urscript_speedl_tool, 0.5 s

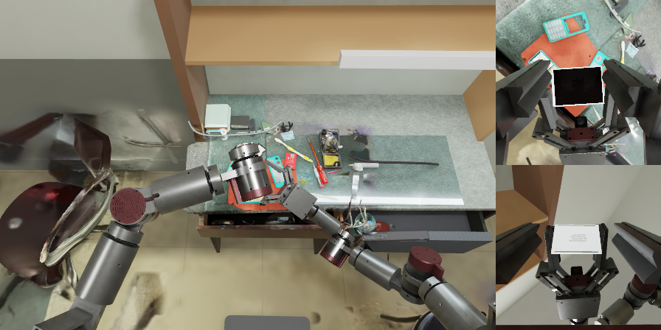R 12 974 464, -79 -38 48, -60 31 -74, 71. L -13 951 476, 2 92 38, 64 -30 70, 52. Camera 1183, -2 89 45, 100 2 0

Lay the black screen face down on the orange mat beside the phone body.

speedl(in_tool([-0.008, -0.001, 0.004, 0.00, 0.00, 0.00]), a=5) # right
rq_move(32) # right
speedl(in_tool([0.000, 0.000, 0.000, 0.00, 0.00, 0.00]), a=5) # left
rq_move(110) # left
